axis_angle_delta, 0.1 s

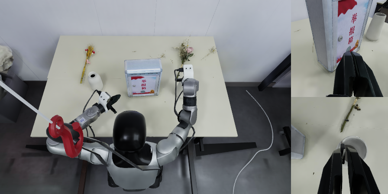R 416 -262 184, 69 2 -73, 5 -100 2, 5. L 308 86 192, 70 -69 -18, -70 -71 1, 0. Camera -137 -42 1019, 47 -1 -88, 0 -100 1

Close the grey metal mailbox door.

right position: 0.6 -2.2 -2.0; rotation: 0.25 0.44 -0.86 6.1; gripper: 0.0
left position: 0.0 0.0 0.0; rotation: 0.30 -0.95 0.10 0.1
